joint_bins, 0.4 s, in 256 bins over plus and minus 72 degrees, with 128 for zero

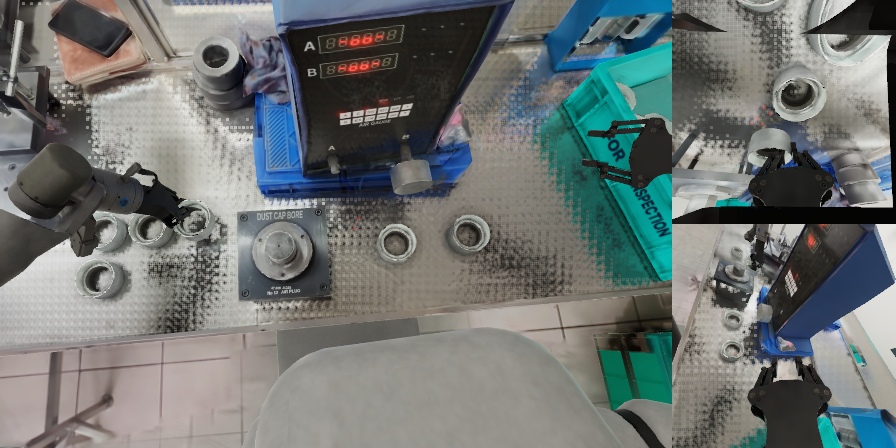R joints 53 111 -67 -102 55 -38 57, 337 -338 252, 43 79 -44, 82 -13 55, 32. L joints -71 78 81 -106 147 -49 53, 391 290 55, 15 -28 -95, 88 48 0, 12. Camera 131 43 756, 27 -3 -96, -12 -99 0

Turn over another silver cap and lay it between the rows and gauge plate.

128 128 128 128 128 128 128 113 128 128 128 128 128 128 128 0
